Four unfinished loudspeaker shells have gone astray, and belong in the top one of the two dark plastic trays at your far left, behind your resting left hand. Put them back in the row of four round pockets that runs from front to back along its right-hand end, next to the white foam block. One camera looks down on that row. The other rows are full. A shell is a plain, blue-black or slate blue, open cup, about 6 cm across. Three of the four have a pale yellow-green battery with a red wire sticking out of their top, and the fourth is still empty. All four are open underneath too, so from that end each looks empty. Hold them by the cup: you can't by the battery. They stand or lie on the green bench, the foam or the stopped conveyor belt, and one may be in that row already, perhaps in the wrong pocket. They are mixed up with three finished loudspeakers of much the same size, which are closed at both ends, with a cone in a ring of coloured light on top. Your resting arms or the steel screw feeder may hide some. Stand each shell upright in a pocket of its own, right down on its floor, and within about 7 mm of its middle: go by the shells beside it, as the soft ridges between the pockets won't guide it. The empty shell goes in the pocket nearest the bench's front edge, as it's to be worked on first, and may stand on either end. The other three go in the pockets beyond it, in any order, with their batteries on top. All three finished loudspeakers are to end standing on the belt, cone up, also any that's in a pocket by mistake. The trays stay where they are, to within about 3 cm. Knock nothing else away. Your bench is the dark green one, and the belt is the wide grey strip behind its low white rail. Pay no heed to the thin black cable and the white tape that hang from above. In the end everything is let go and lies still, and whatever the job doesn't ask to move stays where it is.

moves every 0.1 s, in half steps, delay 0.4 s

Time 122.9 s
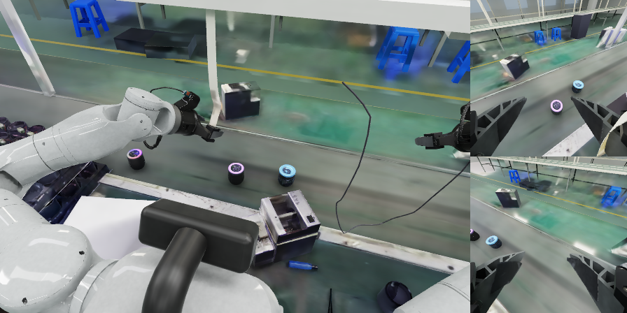C543 R635624402483564575597500523078e597577294 L492625416559556558567506426078e385600340

L577486394498530494500e547514529
L543492437499518496500e527508515
L514496475499506498500e509504504
L503500495
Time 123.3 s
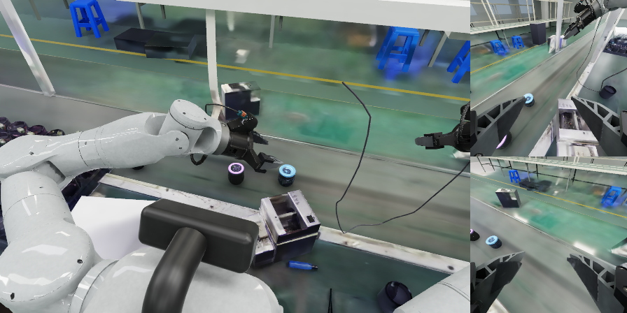C543 R635624402483564575597500523078e597577294 L530622383580552529533502406078e399603353

hold
hold
hold
hold
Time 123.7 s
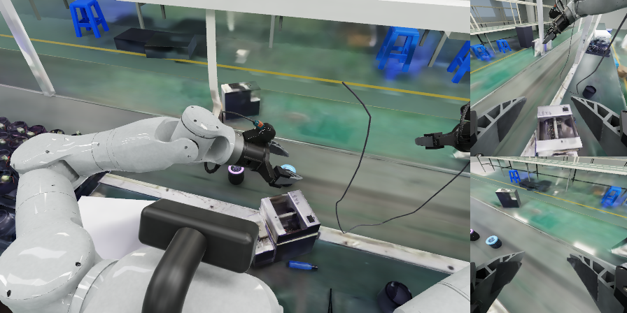C543 R635624402483564575597500523078e597577294 L537620372584550520522501403078e405605357

L508504498498502499500e505502503
L529514492496506499500e524504512
L555532483494510502500e550508524
L581550470491516505500e574510530
L598568457489520505500e594512533
L611582445491522506500e609514528
